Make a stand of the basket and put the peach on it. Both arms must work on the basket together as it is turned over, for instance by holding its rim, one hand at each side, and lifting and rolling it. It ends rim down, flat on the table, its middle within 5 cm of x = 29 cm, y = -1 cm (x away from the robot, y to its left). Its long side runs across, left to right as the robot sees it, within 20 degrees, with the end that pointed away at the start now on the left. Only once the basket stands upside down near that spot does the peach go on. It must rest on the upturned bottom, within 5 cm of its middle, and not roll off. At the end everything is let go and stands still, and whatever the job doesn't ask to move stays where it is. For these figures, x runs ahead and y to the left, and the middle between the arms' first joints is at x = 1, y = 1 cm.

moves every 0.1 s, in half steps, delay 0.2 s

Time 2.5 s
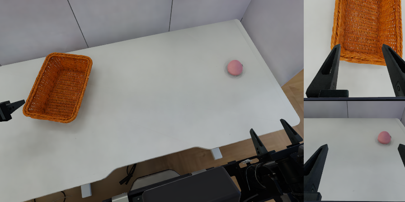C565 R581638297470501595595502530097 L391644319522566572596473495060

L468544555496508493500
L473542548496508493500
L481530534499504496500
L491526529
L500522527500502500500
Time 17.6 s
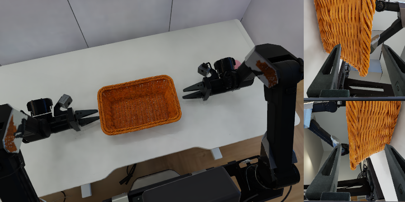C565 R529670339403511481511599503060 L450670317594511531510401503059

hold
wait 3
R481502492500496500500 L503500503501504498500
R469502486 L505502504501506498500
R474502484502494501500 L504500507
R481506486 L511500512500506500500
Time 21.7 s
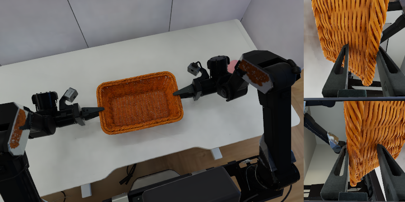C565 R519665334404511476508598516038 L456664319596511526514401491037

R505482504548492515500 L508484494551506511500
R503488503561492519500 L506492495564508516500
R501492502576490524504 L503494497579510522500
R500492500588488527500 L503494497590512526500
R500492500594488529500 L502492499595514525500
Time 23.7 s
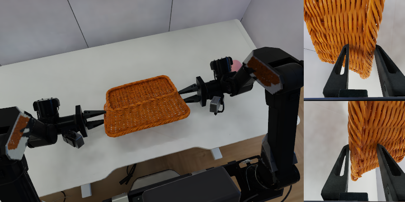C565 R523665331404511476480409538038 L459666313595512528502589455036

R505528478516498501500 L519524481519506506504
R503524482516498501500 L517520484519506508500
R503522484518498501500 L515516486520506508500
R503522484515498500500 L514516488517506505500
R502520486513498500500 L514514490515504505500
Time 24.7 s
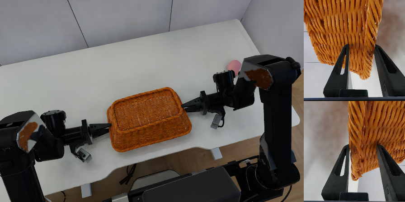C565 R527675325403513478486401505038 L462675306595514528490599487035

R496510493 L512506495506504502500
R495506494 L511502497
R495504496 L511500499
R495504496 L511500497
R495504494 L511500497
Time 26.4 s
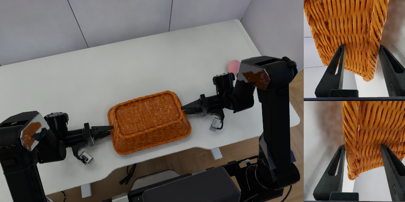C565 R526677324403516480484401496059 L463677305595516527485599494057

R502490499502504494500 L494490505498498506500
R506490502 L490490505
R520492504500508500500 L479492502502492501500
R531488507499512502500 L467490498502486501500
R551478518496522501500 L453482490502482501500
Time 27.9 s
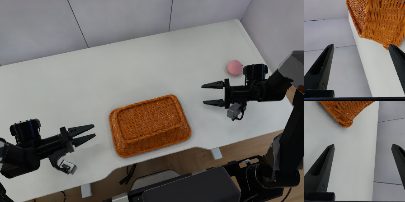C565 R548668338406530512476410537079 L451660299588521543481598491079

R553488554473528494500 L493502502
R553488554475526492500 L493502502
R553488552473526492500 L495502503
R553488552473528494500
R554488548473528494500
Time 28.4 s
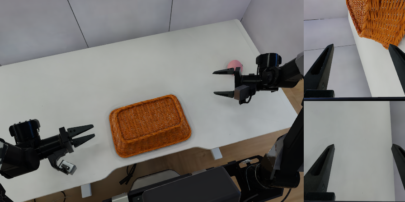C565 R559667350412542523482426564079 L450660299587521544482598490079

R555488546473526494500
R557488547473528494500
R557492547473528494500
R556492542473528494500
R557492540473528494500
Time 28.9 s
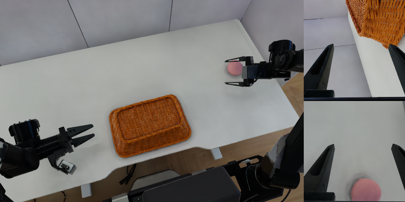C565 R571664361422554530495446584079 L450660299587521544482598490079

R555492538473528494500
R555492538473528494500
R554494535473528494500
R556494534473528494500
R555496532475528494500
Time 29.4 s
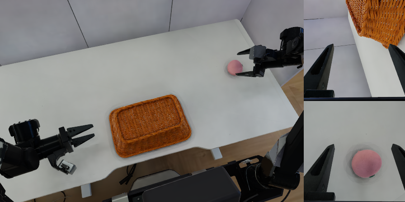C565 R583663369433567532515470594079 L450660299587521544482598490079

R553500531475530494500
R550504528475530494500
R544506526476526495500
R530506518485518495500
R515512513492510498500
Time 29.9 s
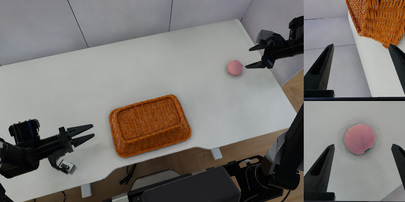C565 R595663376444578529537492593079 L450660299587521544482598490079

R505516510496508499500
R503520509496508499500
R501518509496504499500
R500518506496504501500
R502516507496506501500
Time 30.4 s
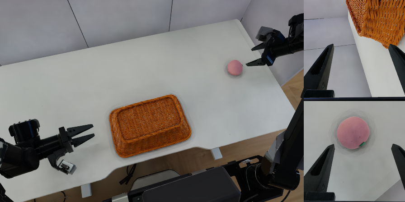C565 R597666379449581529545497589079 L450660299587521544482598490079

R502514507496504499500
R502514507496504499500
R501508504
R503502503
R505500504
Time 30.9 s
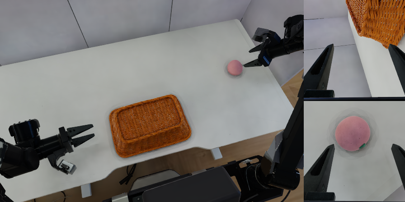C565 R597669380450582527547500588079 L450660299587521544482598490079

R504500501
R504502499
R504500501
R504500501
hold
R496526486500500500517
R491546476500500500517
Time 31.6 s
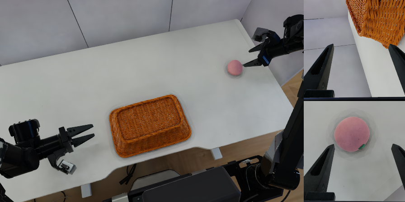C565 R596669380450582527548500588079 L450660299587521544482598490079

R489538474498500501510
R484530491
R481524509
R478526510
R482526505
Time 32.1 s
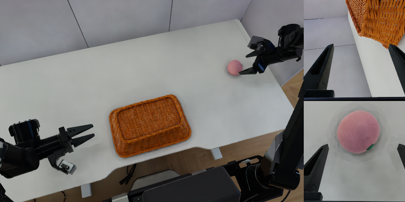C565 R595677378450582528548500588096 L450660299587521544482598490079

R485522502
R489516503
R489514503
R491516503
R489516503
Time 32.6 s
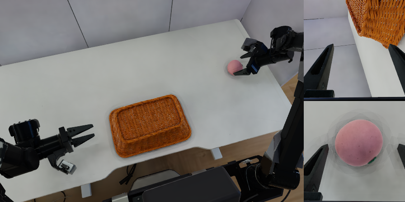C565 R591682380450582528548499588096 L450660299587521544482598490079

R489516503
R491510501
R496504499
hold
hold
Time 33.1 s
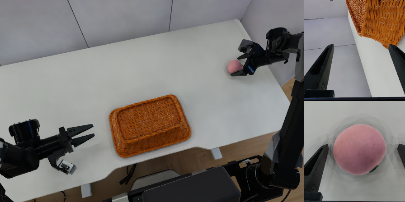C565 R590685381450582528548500588096 L450660299587521544482598490079

R498500499500500500460
R500500500500500500460
R500500500500500500462
R500498500500500500481
R500500500500500500487
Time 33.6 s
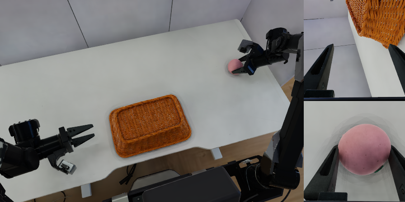C565 R590685381450582528548500588060 L450660299587521544482598490079

R500500500500500500487
R500500500500500500487
R485462495
R470426489498500499490
R450424485499498498490
R438444483
R433466473499496498490
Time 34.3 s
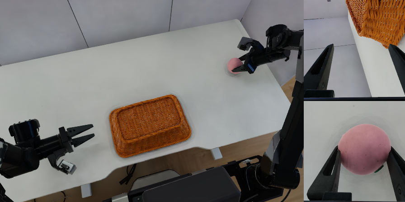C565 R586678379450583526549502587058 L450660299587521544482598490079

R433474467497496497490
R434472469497498497490
R434468469
R435472467
R435474465501496498490
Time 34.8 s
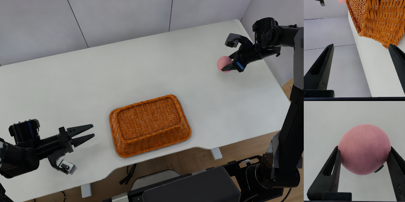C565 R571669372452584524548503588058 L450660299587521544482598490079

R435476465
R433476465501498498490
R435478461
R435478461
R437478460500498500490
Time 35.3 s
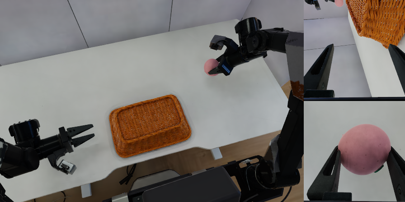C565 R555664364453585523548503588058 L450660299587521544482598490079

R438480458
R438480458
R438482458
R436484455
R439484454
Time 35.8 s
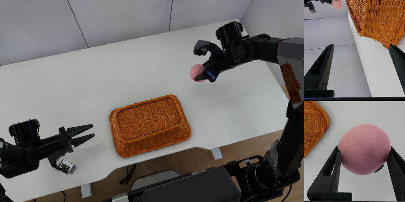C565 R540659355454586522548503587058 L450660299587521544482598490079

R439486454
R439488454
R439488452504496501490
R440490450
R441490448
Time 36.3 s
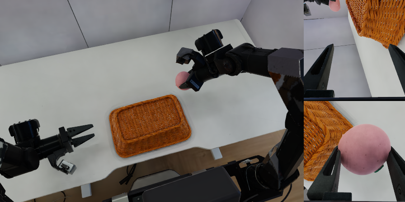C565 R525657344454586523548503587058 L450660299587521544482598490079

R441492448504498501490
R441492446
R442494444503496503490
R443496447503498503490
R444498445503498503490
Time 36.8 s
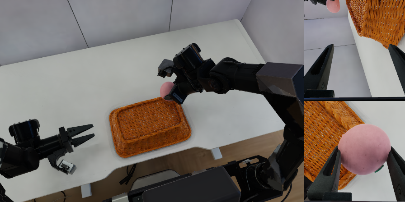C565 R511655332453585525548501587058 L450660299587521544482598490079

R446500446503496505490
R455502450
R467502465502498501490
R478514476502500501490
R484524485
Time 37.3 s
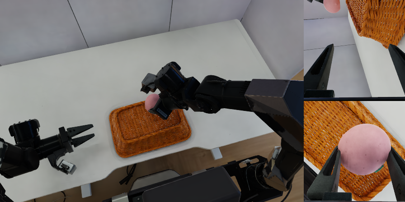C565 R499654320451583526548500588058 L450660299587521544482598490079

R491528489
R493524489
R494518492502500501490
R494514492
R496516493
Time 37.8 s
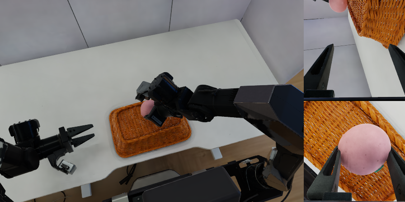C565 R496659317450582528548500588058 L450660299587521544482598490079

R494516494
R494516494
R497510495
R499504498
hold
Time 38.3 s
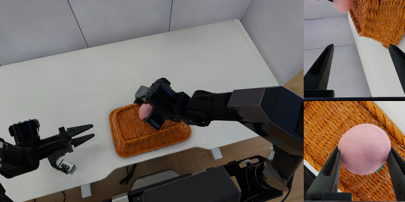C565 R495662316450582528548499588058 L450660299587521544482598490079

hold
hold
R500498500499500502539
R502496499499500502539
R520464489500500500528
R535436481500500500509
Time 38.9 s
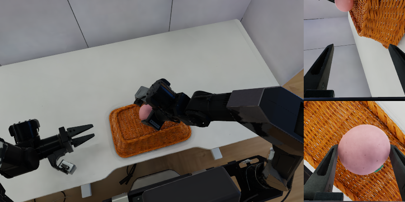C565 R495662315450582528548499588078 L450660299587521544482598490079

R537398480
R535382481
R520420489
R505466497
hold
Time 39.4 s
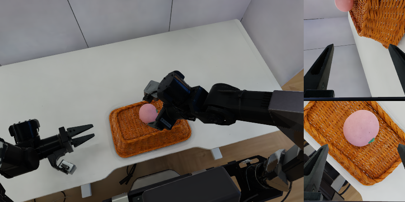C565 R502645311450582528548499588096 L450660299587521544482598490079

R502504499
hold
hold
hold
hold
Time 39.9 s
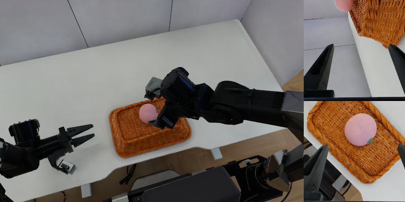C565 R503642311449581528548500588096 L450660299587521544482598490079

hold
hold
hold
hold
hold
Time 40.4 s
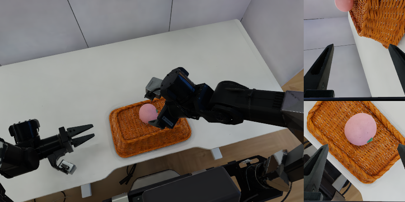C565 R503642311449581528548500588096 L450660299587521544482598490079

hold
hold
hold
hold
hold
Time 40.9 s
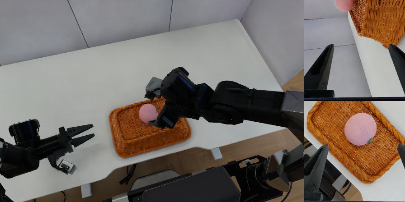C565 R503642311449581528548500588096 L450660299587521544482598490079

done
